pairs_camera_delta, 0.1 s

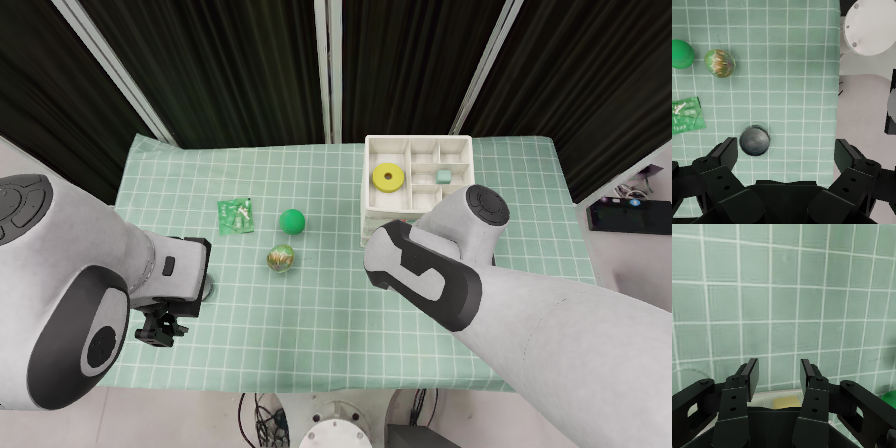R 124 91 795, -26 36 90, -97 -12 -23, 38. L -231 116 567, 3 39 92, -4 92 -39, 85. Camera 869, -1 -38 -92

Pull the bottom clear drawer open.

R: position x=+16 y=-3 z=-1 rotation rx=+3.6 ry=-9.3 rz=+4.9 grip=-27
